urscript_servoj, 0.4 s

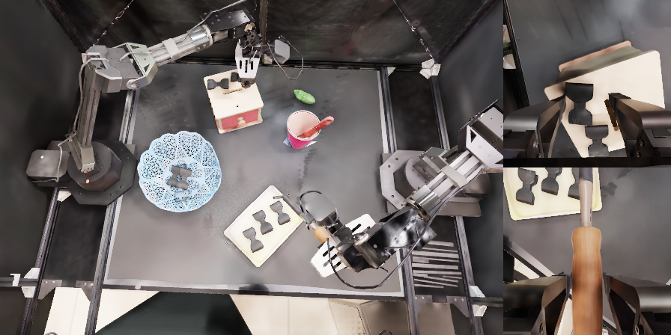R joints 41 4 3 -9 87 92, -213 -175 203, 15 5 -99, 65 -76 6, 29. L joints 33 33 -28 1 85 30, 281 44 129, -2 3 -100, -100 0 2, 50. Camera -298 9 964, 33 1 -94, 4 -100 0
servoj([0.7161, 0.0731, 0.0504, -0.1630, 1.5211, 1.5978]) # right
rq_move(114) # right
servoj([0.5833, 0.5790, -0.4848, 0.0201, 1.4799, 0.5156]) # left
rq_move(14) # left

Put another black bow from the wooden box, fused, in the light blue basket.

rq_move(255) # right
servoj([0.5951, 0.6080, -0.5708, 0.0134, 1.5047, 0.5229]) # left
rq_move(9) # left
